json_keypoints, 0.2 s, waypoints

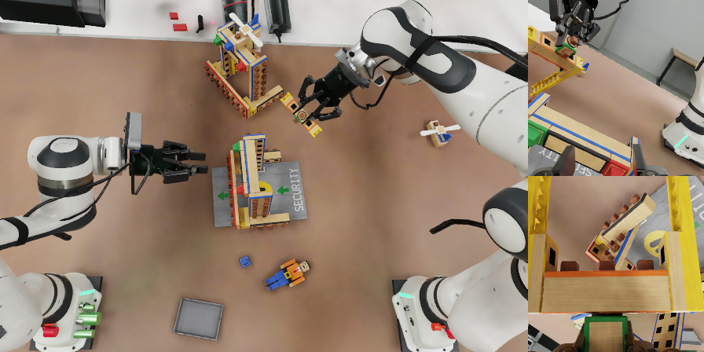R 470 -138 320, -29 62 -73, -63 -70 -34, 32. L 312 120 345, 8 -96 -28, -86 -21 46, 51. Camera -12 -4 1117, 35 -4 -93, 0 -100 4
{"right": {"points": [504.8, -212.3, 407.9, 486.7, -120.4, 328.4, 453.9, -156.5, 311.1]}, "left": {"points": [301.7, 234.7, 378.6, 280.7, 112.4, 361.9, 342.4, 127.1, 329.1]}}

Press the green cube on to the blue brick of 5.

{"right": {"points": [423.6, -252.0, 316.3, 410.2, -146.2, 260.4, 390.6, -151.3, 259.1]}, "left": {"points": [309.0, 208.6, 286.3, 310.0, 85.5, 308.9, 333.4, 94.1, 242.0]}}
